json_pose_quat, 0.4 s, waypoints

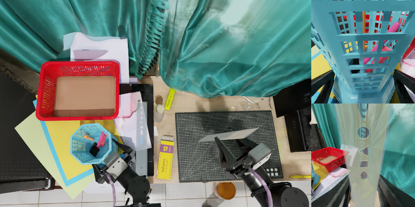R 379 8 213, 85 53 -2, 53 -85 1, 39. L 354 345 36, 70 69 -17, 70 -71 0, 88. Camera 318 216 768, 26 -5 -96, -2 -100 5
{"right": {"position": [0.379, 0.008, 0.213], "rotation": [0.191, -0.686, -0.198, -0.674], "gripper": 0.039}, "left": {"position": [0.354, 0.345, 0.036], "rotation": [0.245, -0.707, -0.289, -0.597], "gripper": 0.088}}

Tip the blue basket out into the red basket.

{"right": {"gripper": 0.028}, "left": {"position": [0.355, 0.346, 0.036], "rotation": [0.262, -0.699, -0.307, -0.590], "gripper": 0.090}}
